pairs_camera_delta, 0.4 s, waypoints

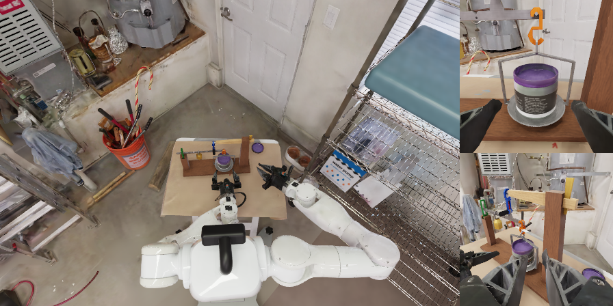R 136 63 1176, -67 -45 59, 72 -59 37, 15. L -24 105 1317, -8 -71 70, 100 -6 5, 84. Camera 1283, 2 -50 -86

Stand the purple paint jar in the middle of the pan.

L: position x=+0 y=+5 z=-4 rotation rx=+0.0 ry=-0.1 rz=+0.1 grip=+1
